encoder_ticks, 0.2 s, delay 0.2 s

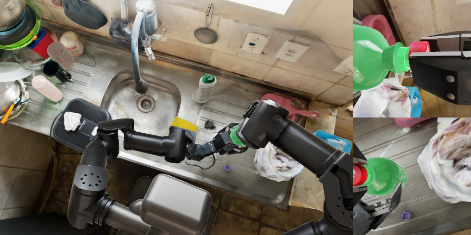R joints -129 -30 122 -108 95 -68 -32, 419 -154 242, 0 -1 -100, -97 26 0, 28. L joints -38 24 -74 -111 50 20 34, 423 -159 139, 69 -68 -24, -70 -71 -1, 81. Camera 124 5 1201, 24 10 -96, 38 -93 -1
579,1711,3438,823,3126,1270,1683,28,1619,2319,1204,782,2613,2272,2435,81

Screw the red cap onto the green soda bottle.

586,1710,3438,823,3125,1272,1688,0,1620,2319,1204,783,2615,2273,2434,41
